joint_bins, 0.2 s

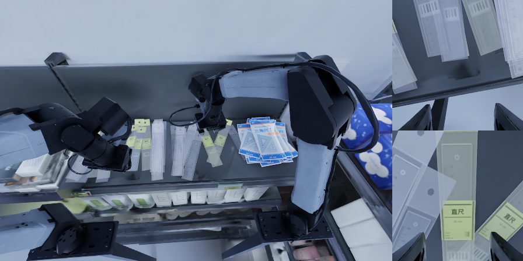R joints 35 114 83 -52 4 22, 334 -89 61, 15 2 -99, 22 -98 1, 54. L joints -37 64 45 -59 -6 -26, 175 201 111, 23 -4 -97, -18 -98 0, 55. Camera -89 -1 573, 64 -6 -77, -6 -100 3

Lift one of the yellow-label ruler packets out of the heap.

128 129 128 126 127 130 140 128 128 128 128 128 128 142
